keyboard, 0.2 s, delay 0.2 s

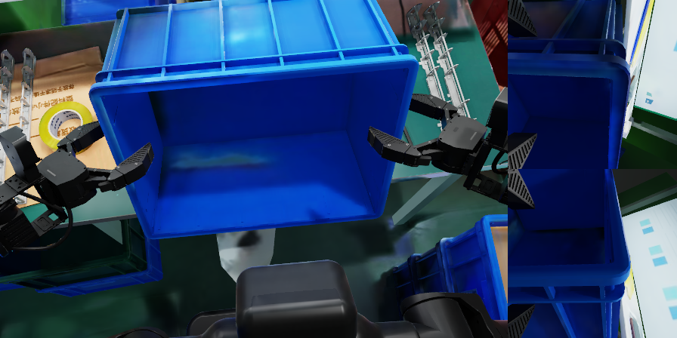R 203 717 375, -77 29 56, 63 29 72, 108. L -216 719 342, 62 31 71, 78 -30 -55, 108. Camera 1091, -2 94 35, 100 2 0

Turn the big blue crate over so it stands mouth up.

R> d2 r5 w4 e1 L> d1 r5 w4 x1
